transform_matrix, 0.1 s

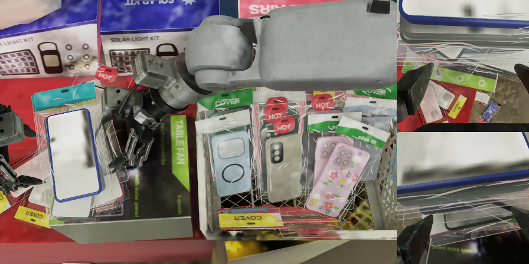R 425 170 431, -3 69 -72, 100 3 -1, 88. L 419 287 435, 3 -45 -89, -100 -6 0, 88. Camera 117 62 1123, 39 -8 -92, -21 -98 0
right matrix: -0.019 0.999 -0.029 0.425 0.724 0.034 0.689 0.170 0.690 -0.008 -0.724 0.431; gripper: 0.088
left matrix: 0.053 -0.998 0.026 0.419 -0.889 -0.059 -0.455 0.287 0.455 0.001 -0.890 0.435; gripper: 0.088

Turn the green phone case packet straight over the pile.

right matrix: 0.044 0.998 0.043 0.430 0.709 -0.061 0.702 0.173 0.703 0.000 -0.711 0.441
left matrix: -0.046 -0.999 -0.027 0.436 -0.876 0.053 -0.479 0.276 0.480 0.001 -0.877 0.440
